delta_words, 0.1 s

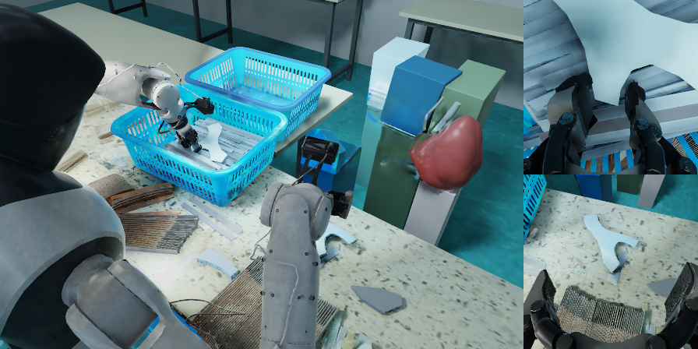R 133 589 642, 32 54 78, 92 1 -39, 120. L -227 757 1069, 27 94 23, 63 1 -77, 31. Camera 888, 0 64 77, 100 0 0

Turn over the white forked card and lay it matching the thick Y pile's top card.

L left 6 down 1 near 4 cw 2 close 7
